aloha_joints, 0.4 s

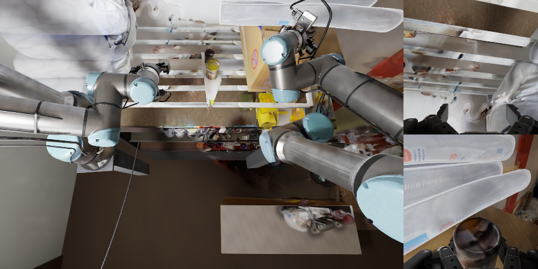R joints 107 -118 145 -153 -142 -133, 334 -440 859, 57 -65 -50, -75 -66 1, 61. L joints -2 -105 137 -112 -39 -103, 331 156 757, 78 9 -62, -11 99 0, 88. Camera -190 -20 1434, 28 -2 -96, -7 -100 0
[-0.030, -1.831, 2.389, -1.958, -0.682, -1.789, 1.00, 1.863, -2.064, 2.533, -2.668, -2.477, -2.316, 0.70]

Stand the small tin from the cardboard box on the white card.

[-0.028, -1.833, 2.390, -1.961, -0.681, -1.786, 1.00, 1.922, -2.131, 2.499, -2.528, -2.497, -2.265, 0.24]
